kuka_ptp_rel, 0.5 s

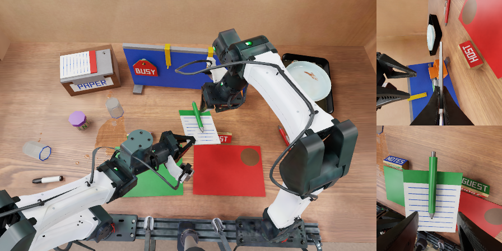R joints 24 104 99 -79 -17 10, 312 -65 199, -2 32 -95, 23 -92 -31, 48. L joints -41 66 17 29 15 95, 227 -7 153, 51 -80 -32, -18 26 -95, 5. Camera -47 1 799, 45 0 -89, 1 -100 1

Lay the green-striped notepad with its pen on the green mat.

R: PTP_REL {A1 -0.05, A2 -0.01, A3 0.74, A4 -0.11, A5 -0.26, A6 -0.02}
R: GRIP(48.0)
L: PTP_REL {A1 -0.36, A2 2.13, A3 0.33, A4 3.72, A5 0.37, A6 2.79}
L: GRIP(0.0)
